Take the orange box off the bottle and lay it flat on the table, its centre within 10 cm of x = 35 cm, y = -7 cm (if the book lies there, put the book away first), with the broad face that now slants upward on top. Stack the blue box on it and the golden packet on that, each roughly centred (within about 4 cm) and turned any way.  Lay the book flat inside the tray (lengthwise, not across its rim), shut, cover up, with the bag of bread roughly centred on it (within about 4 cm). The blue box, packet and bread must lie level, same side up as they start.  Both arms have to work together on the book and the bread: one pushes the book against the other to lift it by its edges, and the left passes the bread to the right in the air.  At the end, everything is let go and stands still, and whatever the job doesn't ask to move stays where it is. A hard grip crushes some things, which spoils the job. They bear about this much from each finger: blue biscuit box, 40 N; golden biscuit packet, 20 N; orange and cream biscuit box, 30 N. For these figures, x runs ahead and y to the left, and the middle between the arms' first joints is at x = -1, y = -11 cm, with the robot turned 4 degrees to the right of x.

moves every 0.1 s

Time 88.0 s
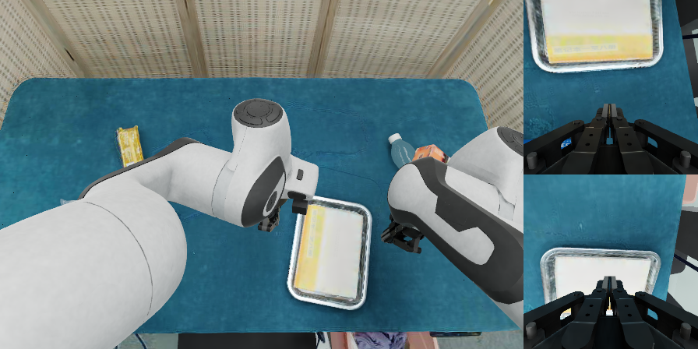C568 R564684287478596481495479402002e558552206 L503686296510597479476482405002e445558226

R510484501490492491499 L446475493501499498540
R512485504489490490499 L447475492501499498540
R513484507487489489499 L443473493501499497540
R512486505489492490499 L450475492501499498540
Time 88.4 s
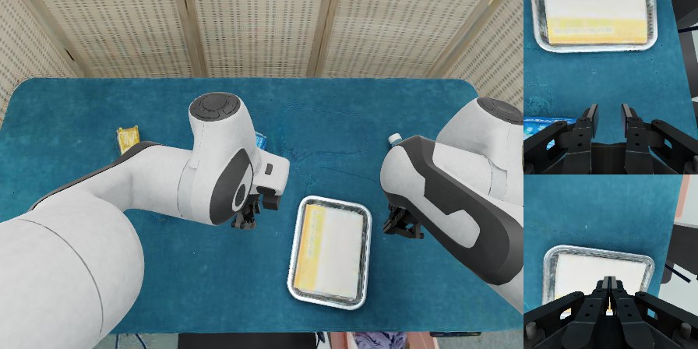C568 R564680291485595473504473404002e558553211 L492682297514597480477483404033e441555220

R513485507489492490499 L447477492501499498540
R515484507489491489499 L446480491501499497540
R517481508488489488499 L441482491501498496534
R517482505490492489499 L450485490501498497522
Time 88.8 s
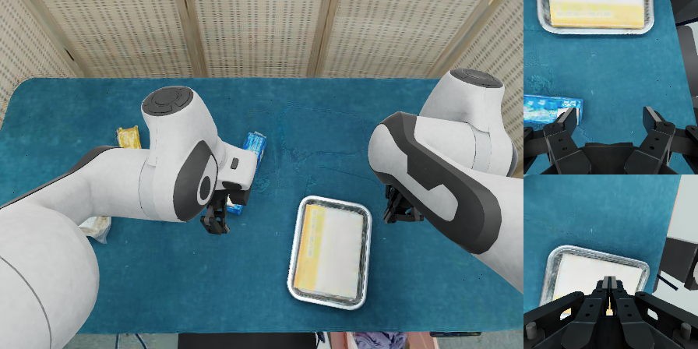C568 R565677296494593464513465407002e557555218 L480678298518597481479485403080e437553215

R517481507490491489540 L449487490501498497510
R519480508490490488540 L449489489501499497500
R520477509489489488540 L445491490501499496500
R519480507491491489540 L453491489500499497500
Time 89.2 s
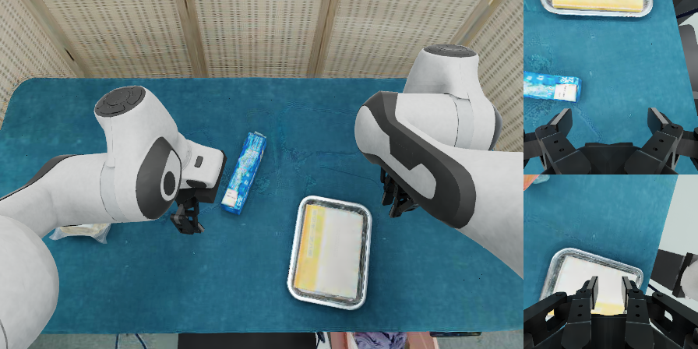C568 R565674301503591458520458411034e556558224 L467678299521596483480487403085e434552213

R520479508490490489540 L451493489500499496500
R522478509490489488538 L451494489501499496500
R523475511489488487527 L447495490501498495500
R521477508491491489515 L456494489501498496500
